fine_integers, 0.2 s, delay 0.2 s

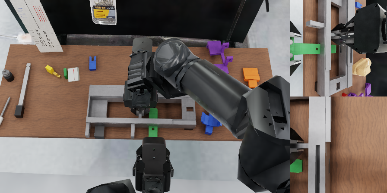R 480 5 130, 0 2 -100, 3 -100 -2, 9. L 363 -35 140, 77 2 -64, 3 -100 0, 40. Camera 144 -27 936, 42 2 -91, 5 -100 0
48028,476,13025,-31197,-515,-39,851,36301,-3509,13967,-28328,-429,-13332,3972

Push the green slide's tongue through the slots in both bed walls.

48028,476,13024,-31203,-495,-60,0,37883,-3476,14092,-28319,-434,-13380,0
